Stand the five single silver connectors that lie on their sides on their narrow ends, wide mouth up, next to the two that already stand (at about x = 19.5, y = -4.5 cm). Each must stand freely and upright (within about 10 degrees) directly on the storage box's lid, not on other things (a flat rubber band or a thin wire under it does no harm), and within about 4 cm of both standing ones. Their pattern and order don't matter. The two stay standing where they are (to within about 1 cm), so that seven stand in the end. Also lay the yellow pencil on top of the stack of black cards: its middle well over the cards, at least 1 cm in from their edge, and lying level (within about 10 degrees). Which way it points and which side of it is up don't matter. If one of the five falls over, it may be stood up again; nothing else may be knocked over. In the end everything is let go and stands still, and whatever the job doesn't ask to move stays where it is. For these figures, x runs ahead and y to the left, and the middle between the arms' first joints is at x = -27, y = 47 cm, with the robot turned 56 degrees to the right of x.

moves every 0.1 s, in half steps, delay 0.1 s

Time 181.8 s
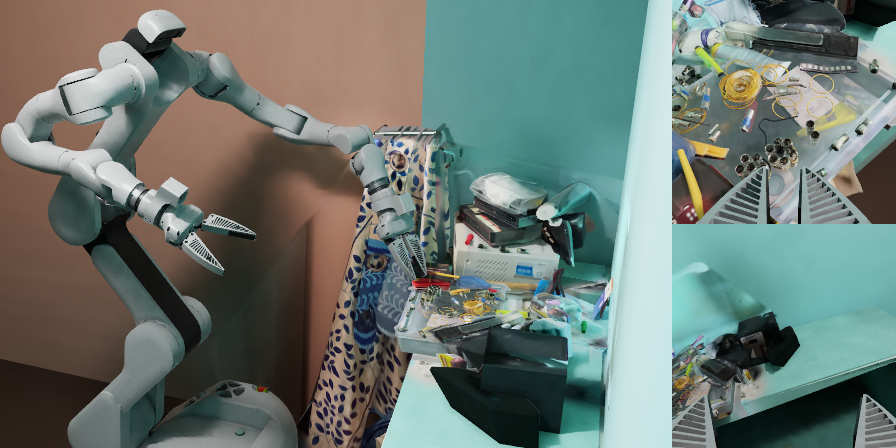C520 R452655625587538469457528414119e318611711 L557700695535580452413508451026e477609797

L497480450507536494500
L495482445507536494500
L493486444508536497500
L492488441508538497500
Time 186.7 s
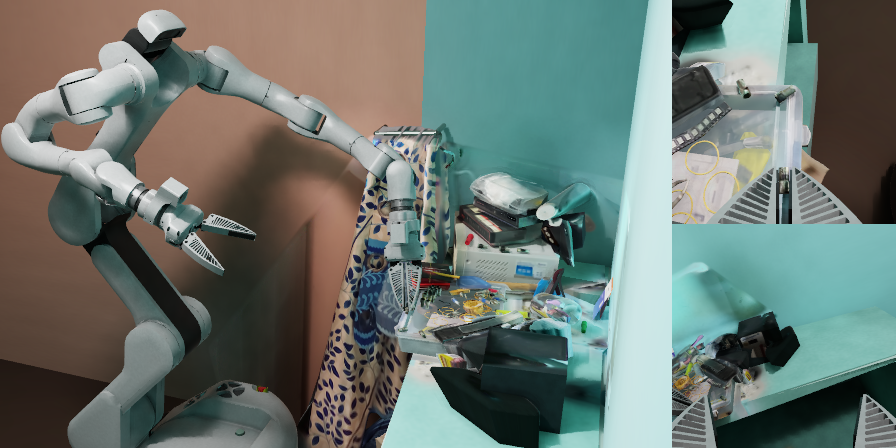C520 R452655625587538469457528414119e318611711 L549709669503588452403515521009e488596762

L515462501500522471500
L516478503500512462500
L509494513503506461500
L508500517503504461500
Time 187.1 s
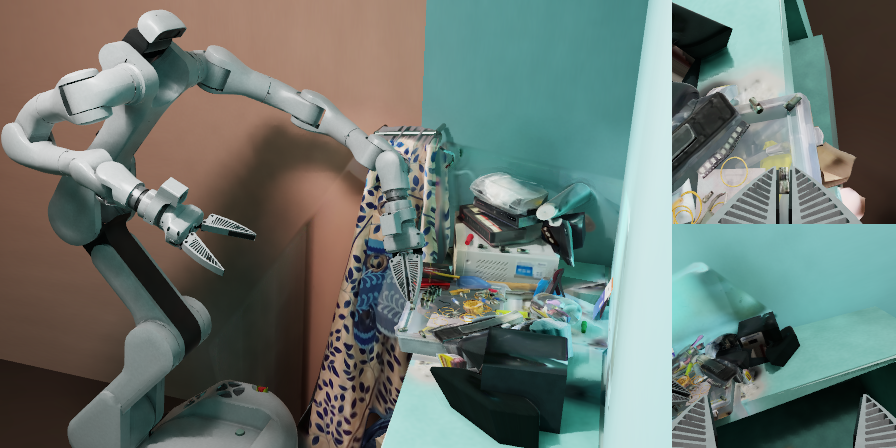C520 R452655625587538469457528414119e318611711 L552702669516586452412535533009e489594771

L503502512511538459500
L496506509524574454500
L504490497528586451500
L509484495525586452500e507472490
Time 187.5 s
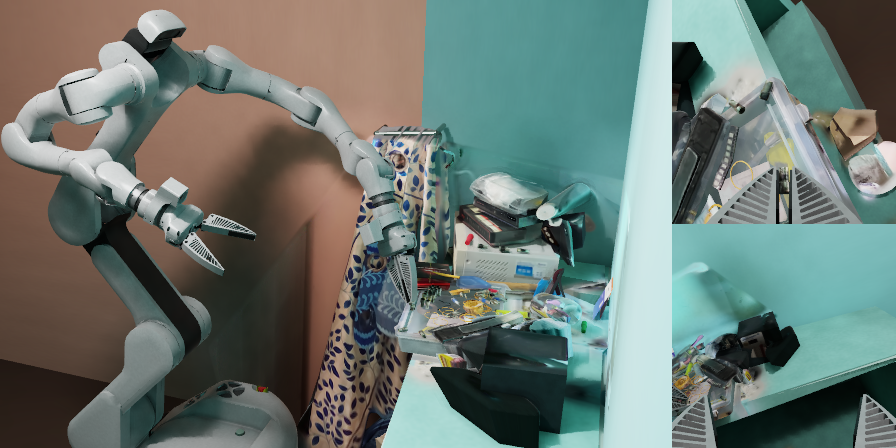C520 R452655625587538469457528414119e318611711 L552704671526585454452553570009e489592776

L507484494525586452500e507474486
L497494496527586453500
L504492497518552458500
L515486501508518460500
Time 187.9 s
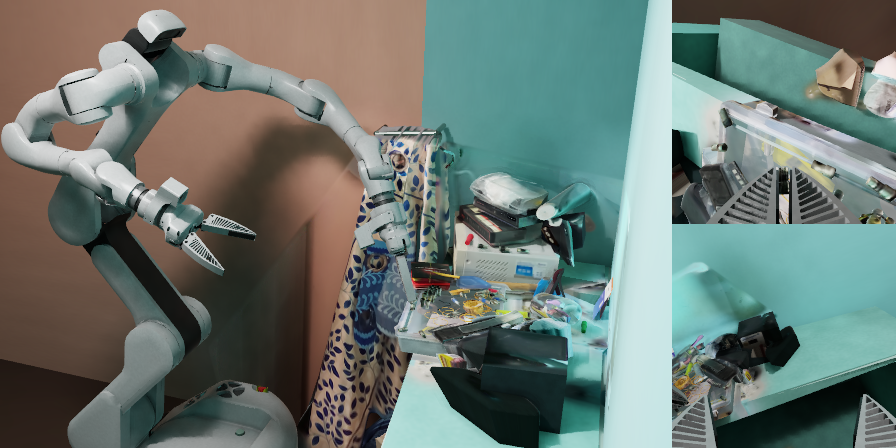C520 R452655625587538469457528414119e318611711 L552704671528584454509546588009e491588774

L514494504505504461500
L508504511506502463500
L507506508508502464500
L506510507511502463500
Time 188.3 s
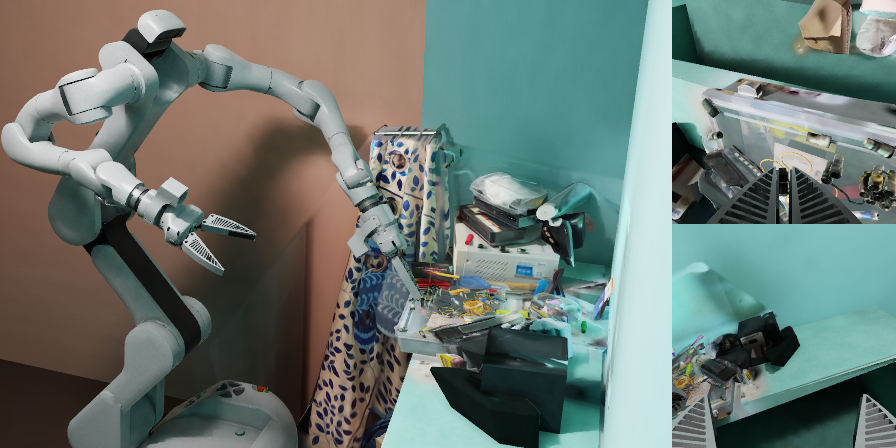C520 R452655625587538469457528414119e318611711 L556702672549575456526535590009e490591777

L501512503511500463500
L496514498510500465500e487552476
L494512495505500480500
L491516500507500486500
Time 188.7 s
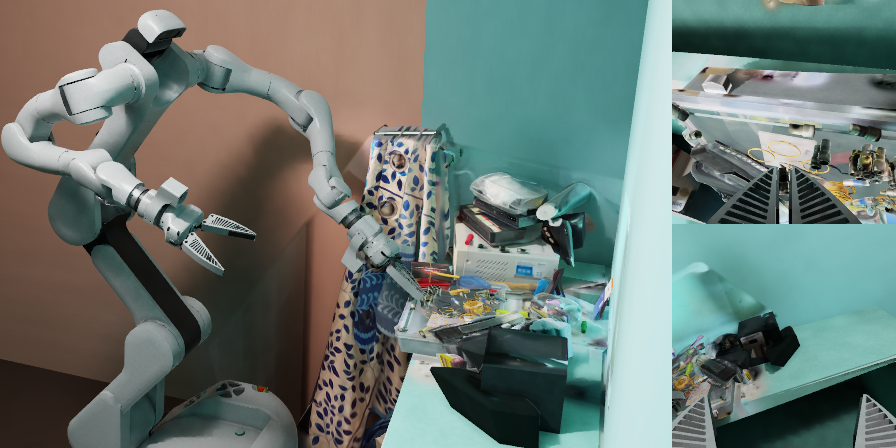C520 R452655625587538469457528414119e318611711 L558704673567563461534521592009e488599774

L501512503510498478500
L498512499509498476500
L497512496511498472500
L498512499515498469500
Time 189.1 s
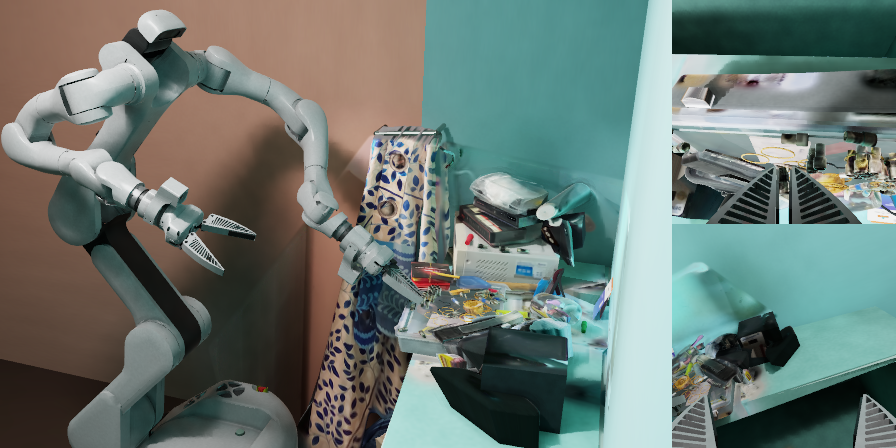C520 R452655625587538469457528414119e318611711 L559706674579552467536506593009e485606767

L494510495509498482500
L494506495
hold
hold
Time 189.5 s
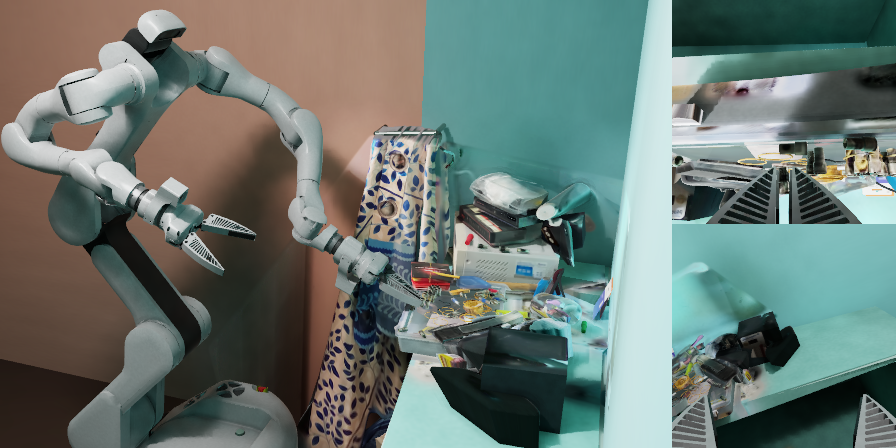C520 R452655625587538469457528414119e318611711 L558707674583547469535500594009e483610762

hold
L502506501
L504510500
L505512498
L505510498
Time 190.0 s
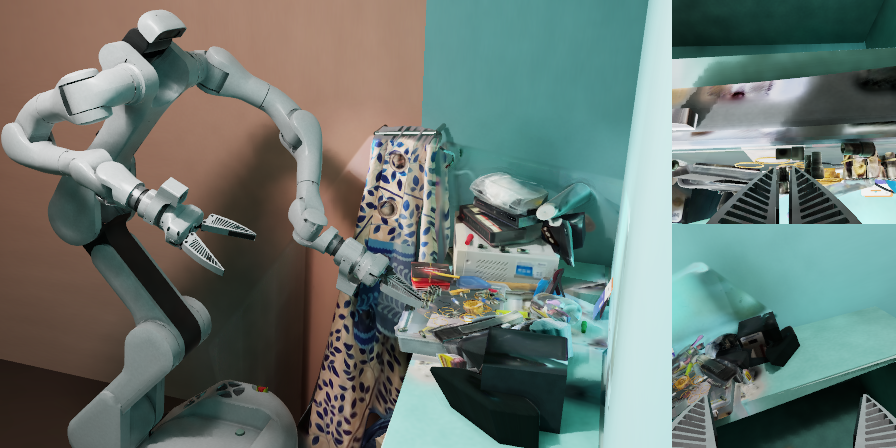C520 R452655625587538469457528414119e318611711 L559709674583547469535499594009e482611761

L503506499
L502506496
L502508496
L501508498
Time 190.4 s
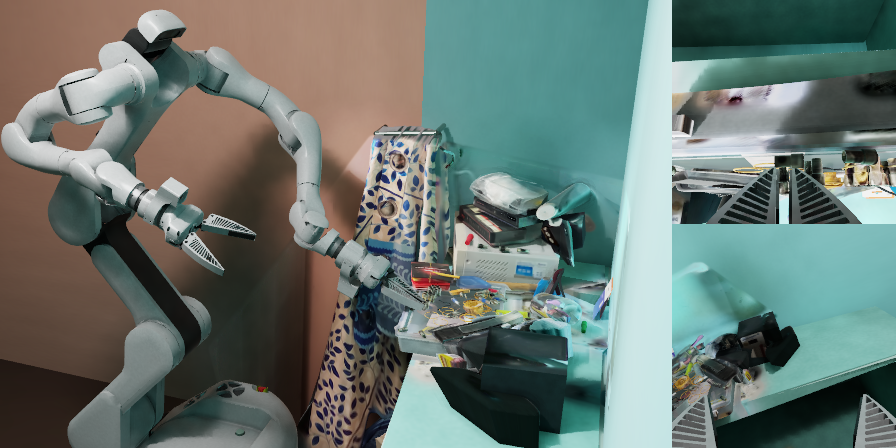C520 R452655625587538469457528414119e318611711 L559710674583547469535499594009e482612760

L501506498
L501502498499500502514
L500500500499500502508
hold
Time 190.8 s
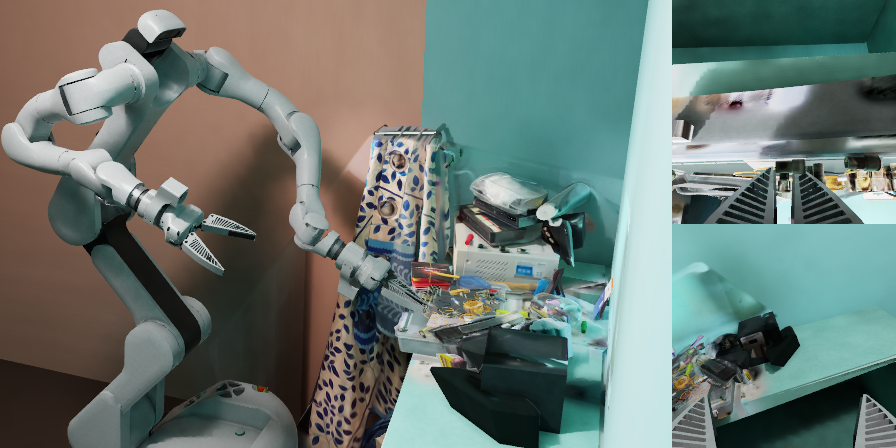C520 R452655625587538469457528414119e318611711 L559711674583547469535499594016e481612760

hold
hold
hold
hold
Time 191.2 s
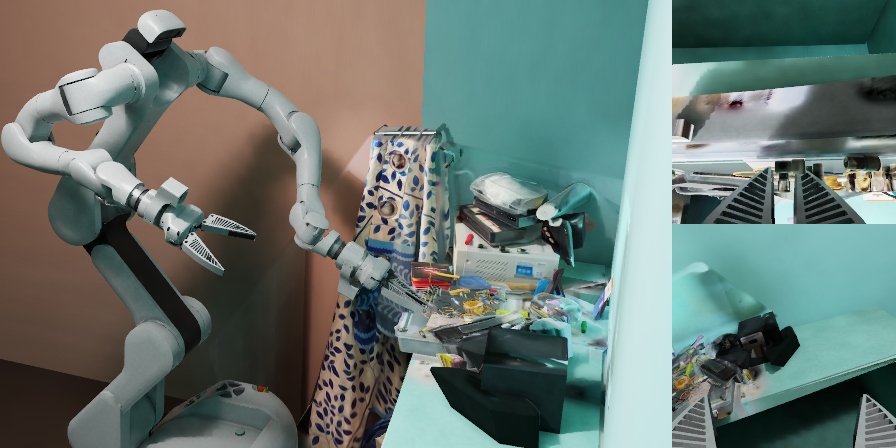C520 R452655625587538469457528414119e318611711 L559711674583547469535500594017e482612760

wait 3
L493494501
L487486505
L481470509
L477458511
L488466507498492513519
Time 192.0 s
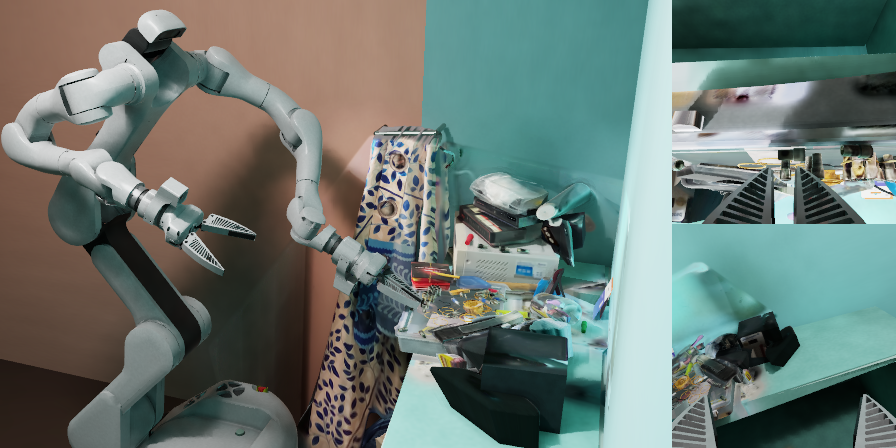C520 R452655625587538469457528414119e318611711 L556707675582548469535500594017e483609763

L497480505499484526519
L498482504499480530511
L492486507498480532500
L494492504468462527500
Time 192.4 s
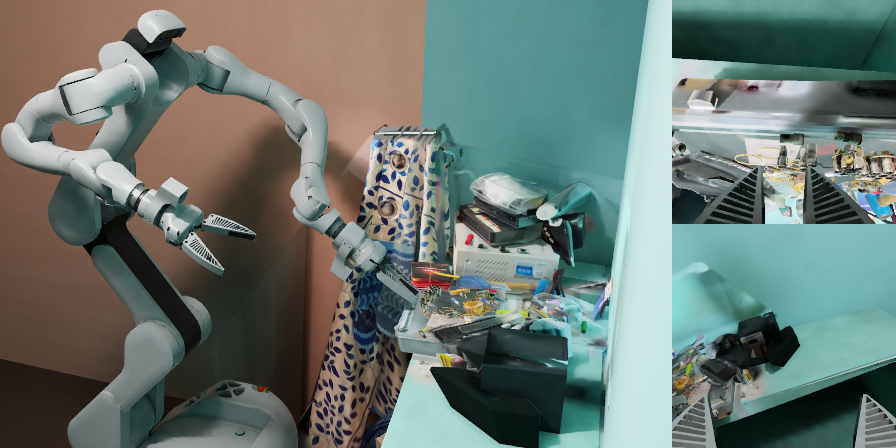C520 R452655625587538469457528414119e318611711 L553703676573565479521508597035e486605765

L501494503440442520500
L488518512430434522500
L485522508427434523500
L483524508427434523500
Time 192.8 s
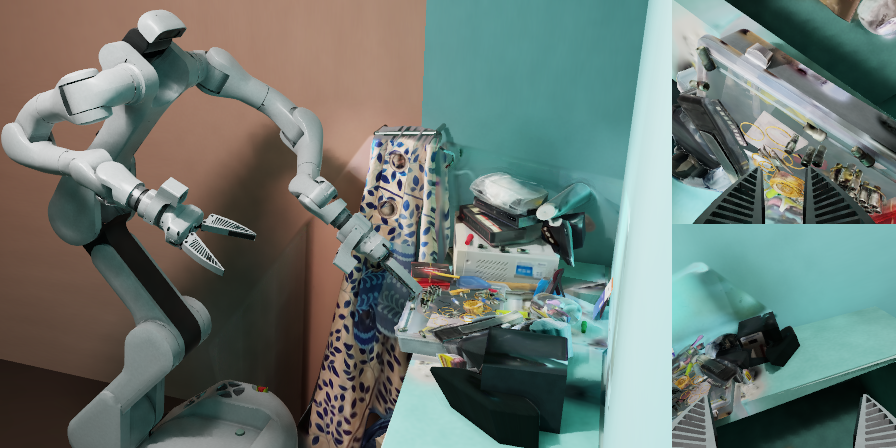C520 R452655625587538469457528414119e318611711 L556699675573565479476554581035e481613767

L482524509429432524500
L481526509429434524500
L479526503429434524500
L473532505430434527500
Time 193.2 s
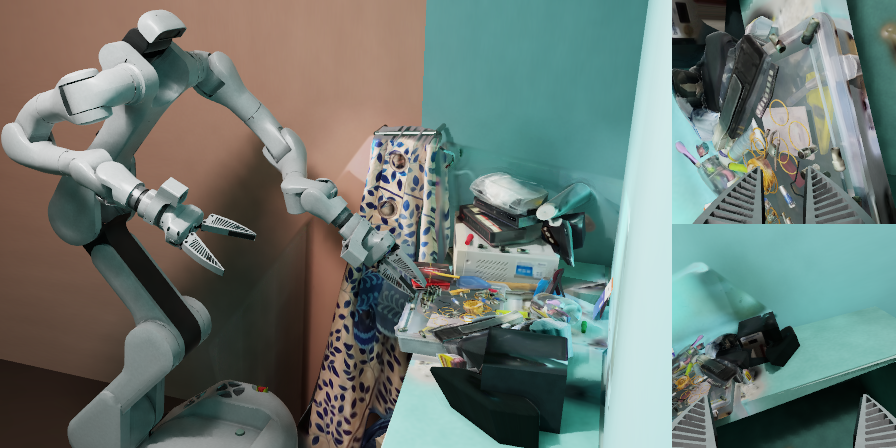C520 R452655625587538469457528414119e318611711 L557699676574564480440577522035e469628765

L471532502428436526500e383596467
L468532498428436526500e367590453
L457540488427438528500
L461530479425438527500
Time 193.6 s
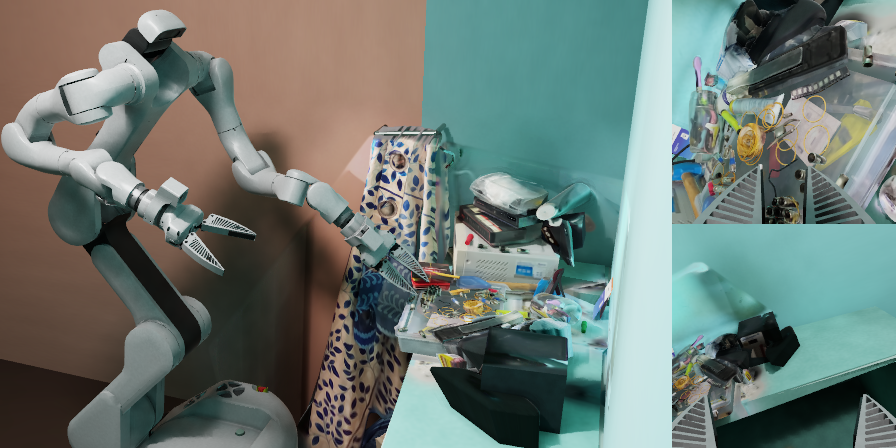C520 R452655625587538469457528414119e318611711 L558699679574564481435564460035e451642759

L466520478426438525500
L470512475425438522500
L476508475424438521500
L476508480454456523500e490492473
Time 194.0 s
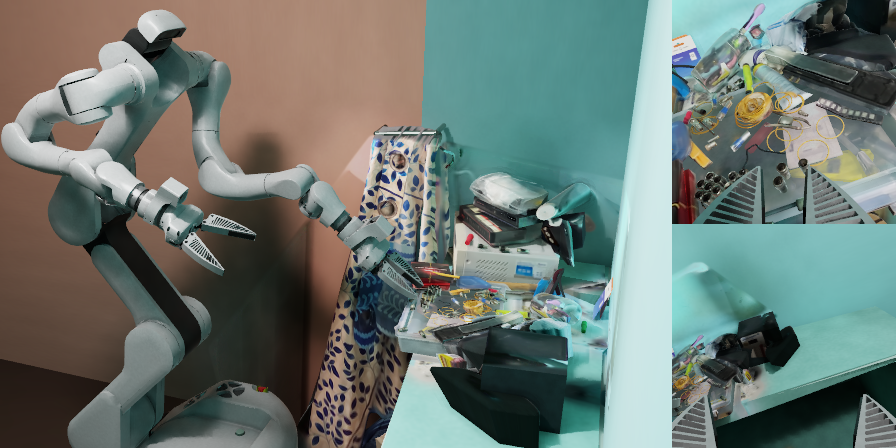C520 R452655625587538469457528414119e318611711 L555702678573565481460519411035e431646745

L486508498487474523500
L496506505501486521500
L496506498501484522500
L497506496501482525500
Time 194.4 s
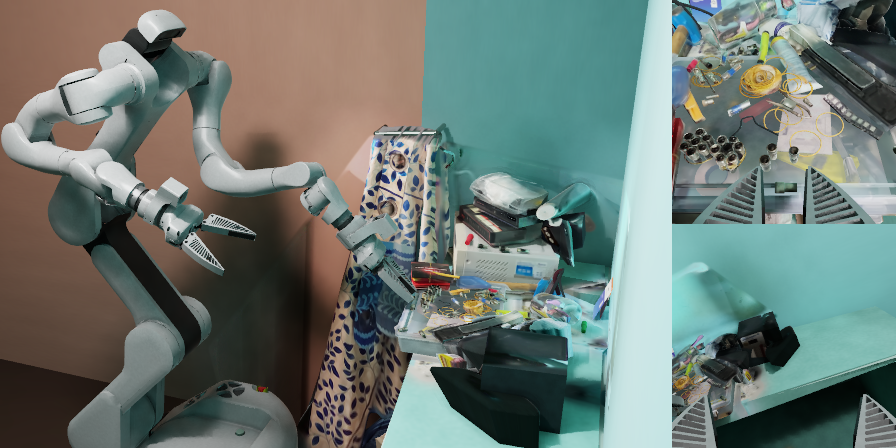C520 R452655625587538469457528414119e318611711 L552705678565574486478502403035e434644741

L502502496502486519500
L504496495501494507500
L502498496
hold
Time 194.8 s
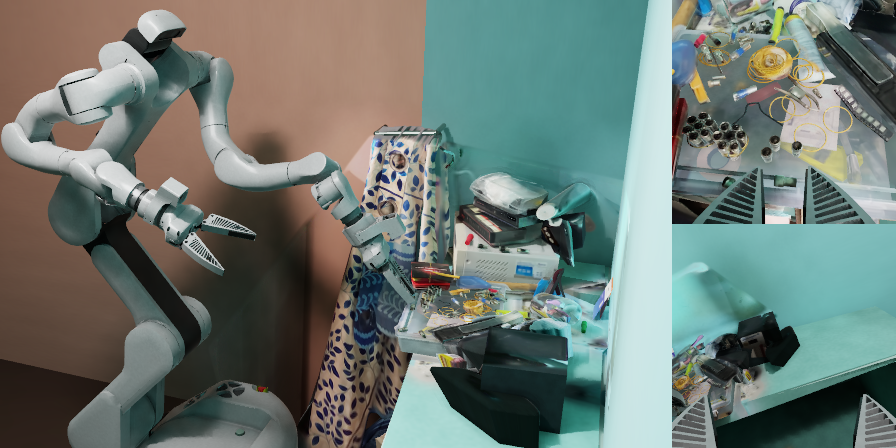C520 R452655625587538469457528414119e318611711 L552705678558581492486500401035e443639739

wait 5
L507512499500502500500
L514526498500504500500
L513526500
L509518500e523502526
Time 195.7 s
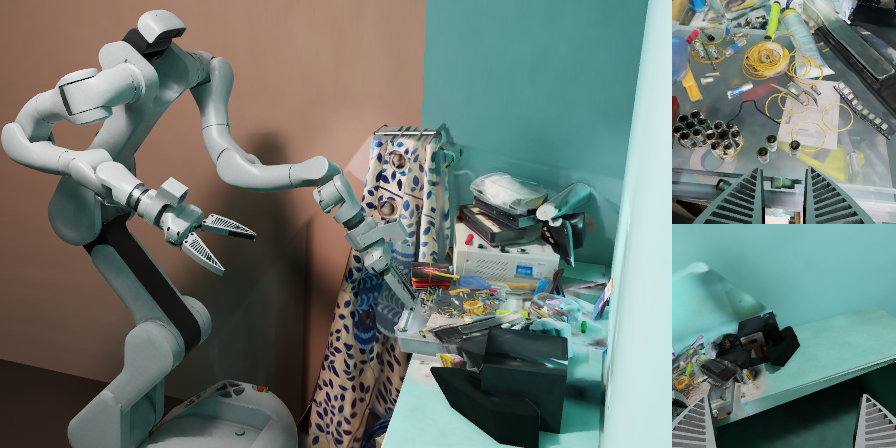C520 R452655625587538469457528414119e318611711 L554709677558581491484500401035e445639740

L503512499e522502528
L507508512
L506506507
hold
